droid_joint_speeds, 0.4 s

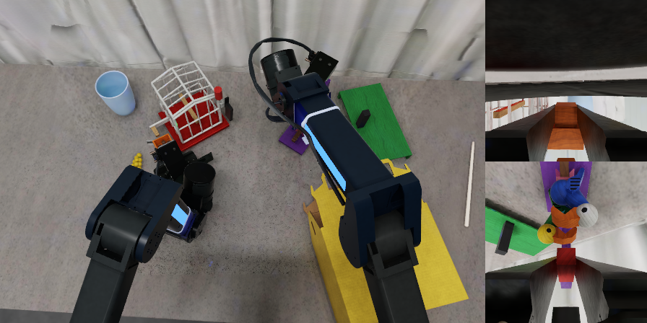R joints 20 153 134 -45 31 49, 591 -135 144, 50 -36 -79, 58 81 0, 16. L joints -20 155 71 57 -49 -20, 511 199 34, 80 49 -33, -51 86 3, 26. Camera 138 -3 873, 39 2 -92, 2 -100 -2

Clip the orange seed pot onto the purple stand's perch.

[0.00, 0.03, 0.07, -0.07, 0.00, 0.02, 1.00, -0.13, 0.00, -0.30, 0.47, 0.34, 0.23, 1.00]
